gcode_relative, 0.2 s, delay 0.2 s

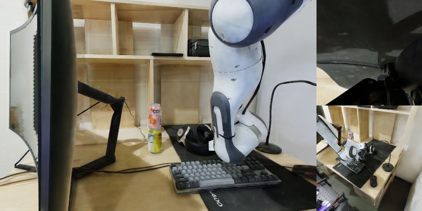R 700 -25 49, 68 -29 -68, 36 93 -4, 15. Camera 11 383 351, 98 -15 -16, -15 -99 0

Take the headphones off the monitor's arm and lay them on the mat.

G91 G1 X0.0 Y-0.1 Z-0.3 A0.2 B0.1 C0.1 S0.2
